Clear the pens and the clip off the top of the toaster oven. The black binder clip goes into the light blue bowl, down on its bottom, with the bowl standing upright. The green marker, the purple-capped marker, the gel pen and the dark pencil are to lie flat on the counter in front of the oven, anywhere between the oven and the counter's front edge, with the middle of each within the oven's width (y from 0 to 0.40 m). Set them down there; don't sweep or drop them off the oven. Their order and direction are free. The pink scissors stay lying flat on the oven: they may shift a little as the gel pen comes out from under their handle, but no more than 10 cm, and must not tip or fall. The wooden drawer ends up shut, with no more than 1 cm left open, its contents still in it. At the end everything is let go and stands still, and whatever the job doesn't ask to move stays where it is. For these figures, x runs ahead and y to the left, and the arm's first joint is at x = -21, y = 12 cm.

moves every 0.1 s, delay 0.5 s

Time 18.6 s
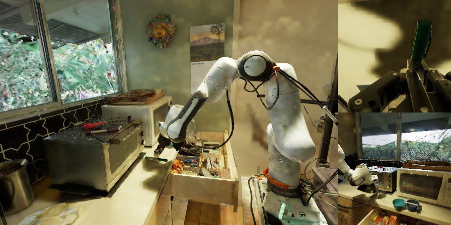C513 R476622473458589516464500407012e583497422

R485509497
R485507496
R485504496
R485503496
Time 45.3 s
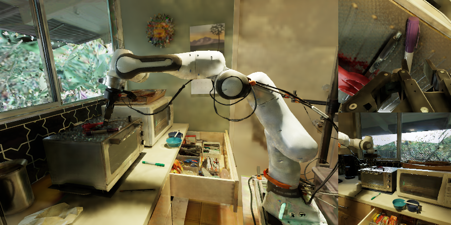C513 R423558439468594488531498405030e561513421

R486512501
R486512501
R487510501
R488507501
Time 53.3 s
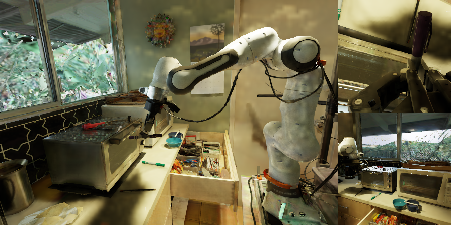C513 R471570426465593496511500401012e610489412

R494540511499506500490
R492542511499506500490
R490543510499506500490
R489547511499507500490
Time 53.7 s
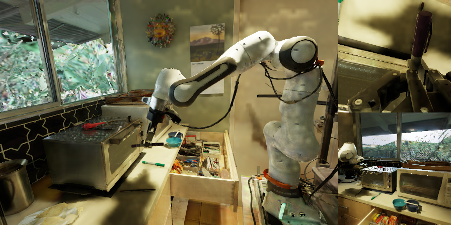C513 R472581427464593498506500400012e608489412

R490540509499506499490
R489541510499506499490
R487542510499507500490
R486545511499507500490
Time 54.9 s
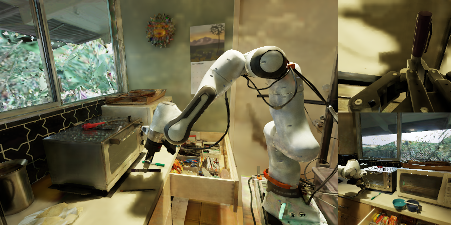C513 R467616433464593503493500400012e586495415

R493514506
R494513505
R494513505
R494512505
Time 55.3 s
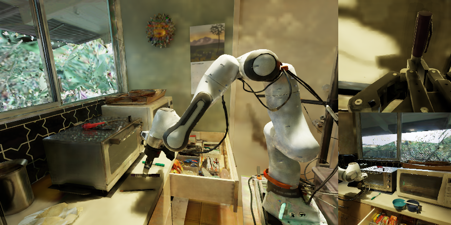C513 R465623433464593503492500400012e581497415

R494509505
R494506505
R495504505
R495503505
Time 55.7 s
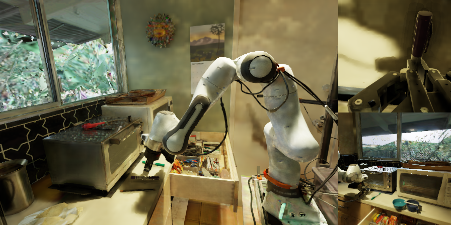C513 R465626434464593504491501400012e579499416

R496503504
R497503502
R498502501
hold
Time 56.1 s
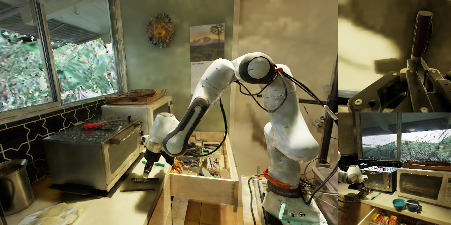C513 R465628434464593504491501400012e578500416

hold
hold
hold
hold
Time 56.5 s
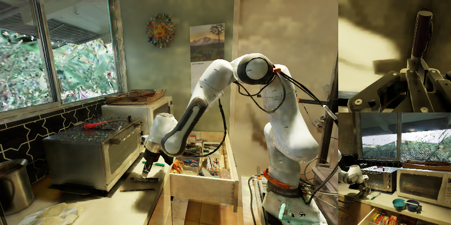C513 R464628435464593504489499401012e577500416

hold
hold
hold
hold
hold
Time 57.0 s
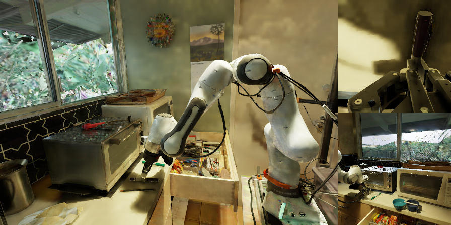C513 R463629435464593503489499401012e576501416

R502499500500500500515
R502499500500500500515
R502499500500500500515
R502499499500500500508
R503486499
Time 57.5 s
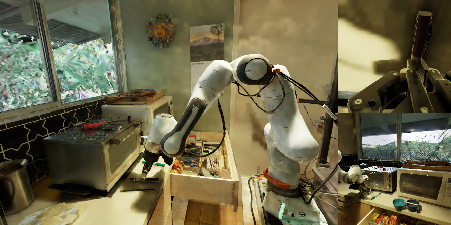C513 R463629435464593503489499401012e576501416

R505473499
R507451499
R510435498
R509423499501501500500
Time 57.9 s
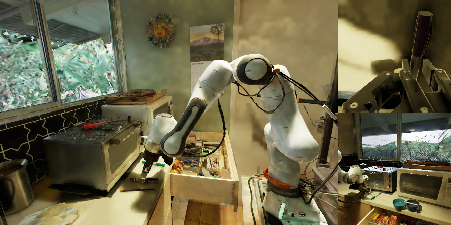C513 R463629435464593503489499401027e576500416

R508418501501502501500
R507418502501503501500
R506421503501504500500
R504423504502504500500
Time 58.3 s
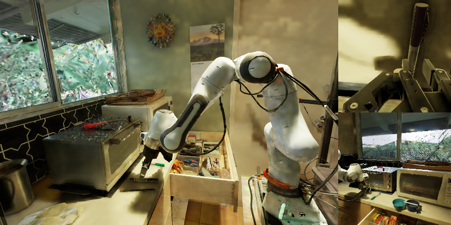C513 R463622435463593503490499401027e580498416

R502424505502504500500
R496426507502504500500
R489428510502505500500
R474436516502505501500
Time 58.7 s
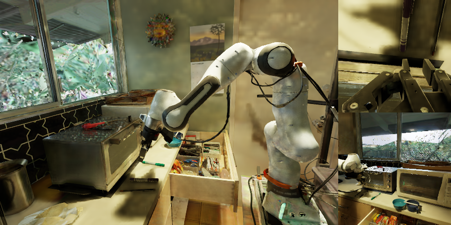C513 R463597434461592502490498400027e594492414

R460444521502506501500
R451463525502506501500
R445480528502506501500
R442494529502506500500
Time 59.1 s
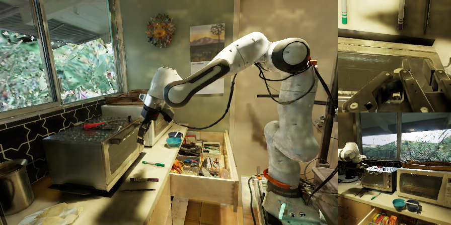C513 R463573433459591503489498401027e604490413

R454502523502506499500
R454505522502506500500
R455504522502506500500
R455503522502505501500
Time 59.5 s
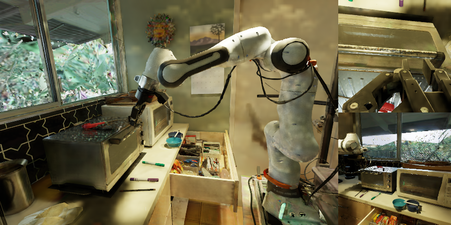C513 R455555436455589504488498401027e602490413

R458503522502505501500
R462504520502505500500
R467504517501505500500
R472503515501505499500
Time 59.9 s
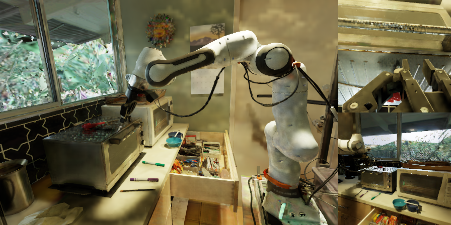C513 R443553441453588505485498401027e591493415

R477503513501504499500
R480503512501504499500
R482504511501504499500
R484505510501504499500
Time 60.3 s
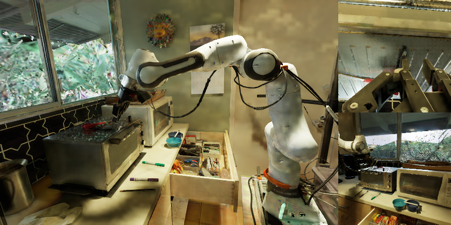C513 R433553445451587507484499401027e583497417

R484505510501504499500
R486505509501504499500
R489505508501504499500
R492505507501504499500
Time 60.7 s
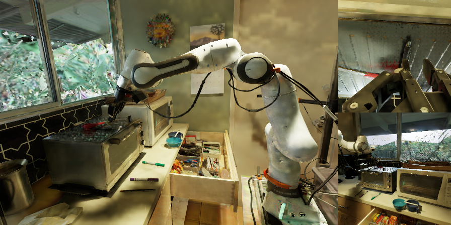C513 R428553447450586507483499401027e578500418

R494505507501504498500
R494504507501504498500
R495505507501504498500
R495504506501503499500
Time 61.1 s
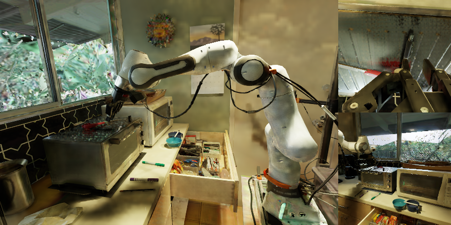C513 R425553448450586508483499401027e575501418

R496504504
R498502501
hold
R501499499
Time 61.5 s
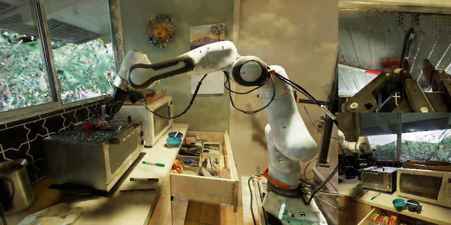C513 R425553449450586508482499402027e574502419

R502498499
R502499500
R502500500
R502500500
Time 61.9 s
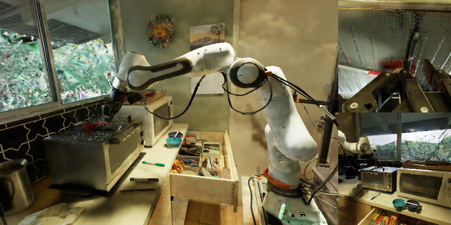C513 R423555450451587510479499402027e572503419

R502500500
R502500499
R502500499
R502500499
R497509500
R493516501
R490521502
R487523502
R487518502
R486513503
R486510503
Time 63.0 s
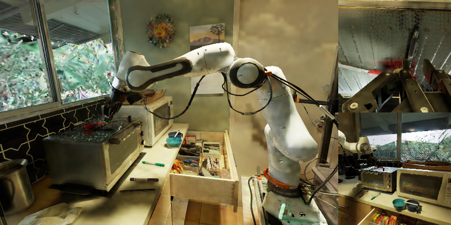C513 R423555450451587510479500402027e572504419

R485508503
R485508503
R484508503500500503500
R484508503500500503500
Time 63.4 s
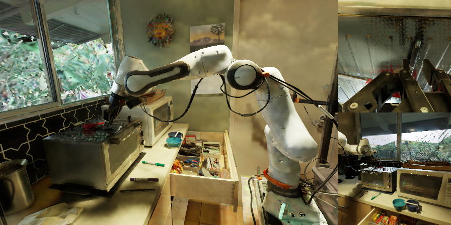C513 R422561450453588510479500402027e570505419

R484507503500500503500
R486504503500500503500
R487502503500500503500
R488501503500500503500
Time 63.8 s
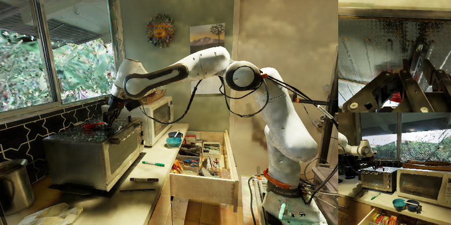C513 R421563450454588510479500402027e569506419

R489501502500500503500
R489501502500500503500
R490501502500500503500
R491501502
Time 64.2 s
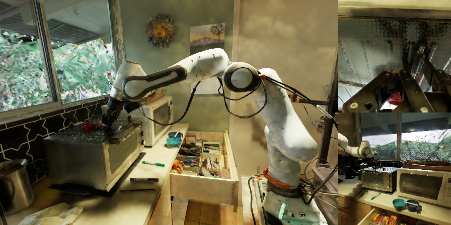C513 R420565451454588510479500402027e567507419

R493501502
R496501501
R498501500
hold
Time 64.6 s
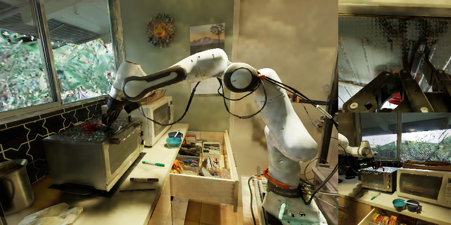C513 R419565451453588510479500402027e567507419

hold
R501501498
R501501498
R501501498
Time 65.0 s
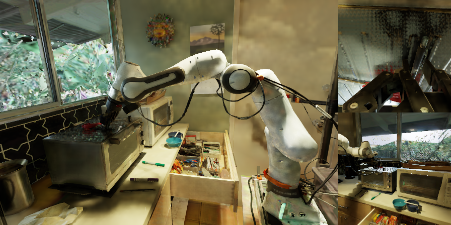C513 R417565452451587511479500402027e566508420

R501501498
R501501498
R501501498
R501501498
R501501499500500500472
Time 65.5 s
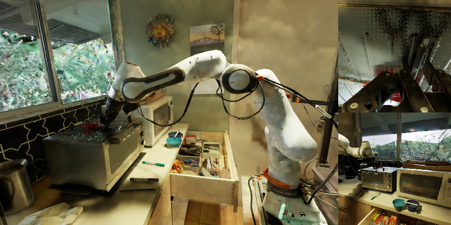C513 R417565452451587510479500402027e566508420

R501501499500500500472
R502501500500500500475
R502501502500500499484
R503496502500500495486
R504492502499500491486
R506488502498500487486
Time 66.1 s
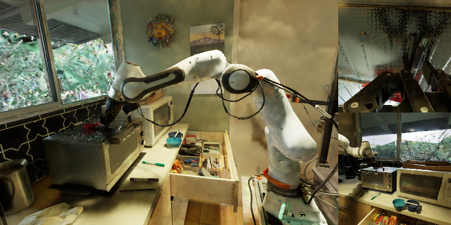C513 R417565451451587510479499402020e566508420

R505485501497500485490
R507487501498500489490
R508489500499500493490
R512492498500500497490
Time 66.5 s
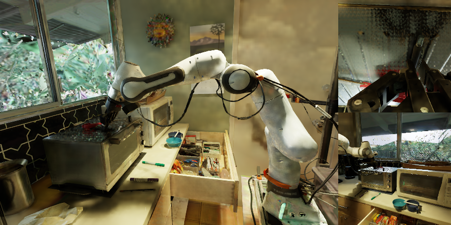C513 R417565451452587509479499402013e565509420

R517492497
R525489495501500500490
R532486493501500501490
R537480492502500506490
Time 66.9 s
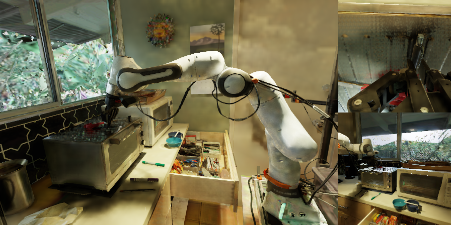C513 R421563450464593507479499402013e562512421

R539475491503500510490
R541474490503500512490
R543475490504500512490
R537482491503500509490
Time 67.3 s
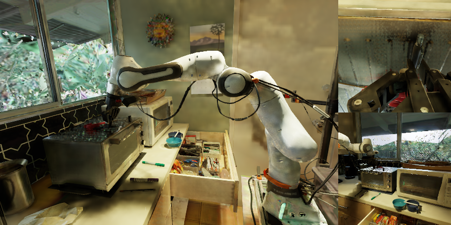C513 R423563450465593507479499402013e564510421

R529488493503500505490
R521493495502500502490
R513495498
R508495499
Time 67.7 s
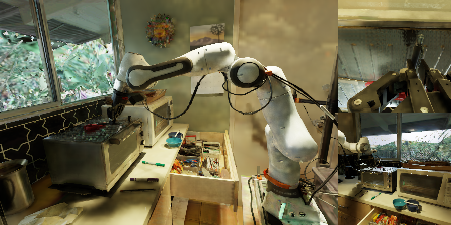C513 R428557449456590508479498402013e574502419

R506494500
R505494500
R504495500
R503496500
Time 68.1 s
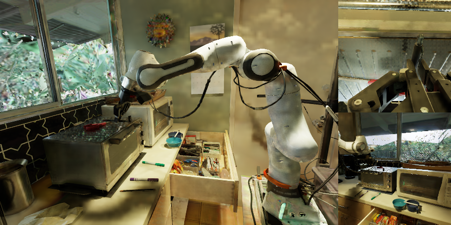C513 R435555447452587508479498402013e583497417

hold
hold
R499501501
R498502501
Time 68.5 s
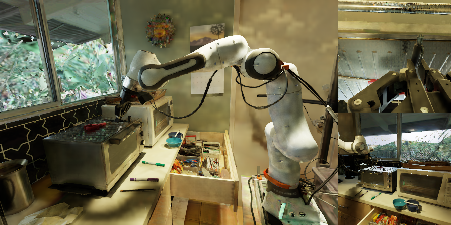C513 R436554447451587509480499402013e585496417

R498501501
R498501501
R498500501
R498500501
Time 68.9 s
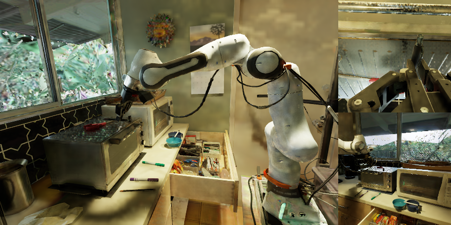C513 R437553447451587510479499402013e586495416

R498500501
R498500501
R512500497
R527500493
R535500491
R547499488
R555497486
R560498485
R552499487
R552500487
R553501487
